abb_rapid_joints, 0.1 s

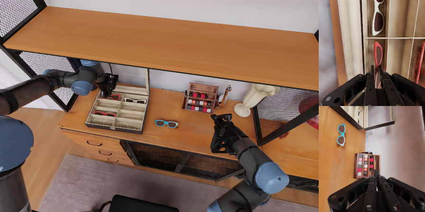R joints -50 -98 -132 24 77 -74, 574 -246 265, 81 39 -44, 47 3 88, 0. L joints -90 -128 -81 -56 90 87, 731 350 68, 9 0 -100, -99 -5 -9, 13. Camera 217 -73 855, 52 10 -85, 19 -98 0
T_ROB_R: MoveAbsJ [-50.0,-98.4,-132.4,23.8,76.9,-74.0], vmax, fine, tool0;
T_ROB_R: g_MoveTo 0.4;
T_ROB_L: MoveAbsJ [-89.7,-128.1,-80.7,-55.7,90.0,86.7], vmax, fine, tool0;
T_ROB_L: g_MoveTo 12.5;

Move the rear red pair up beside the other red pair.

T_ROB_R: g_MoveTo 0.2;
T_ROB_L: MoveAbsJ [-89.7,-126.6,-80.9,-55.9,90.1,86.7], vmax, fine, tool0;
T_ROB_L: g_MoveTo 0.0;
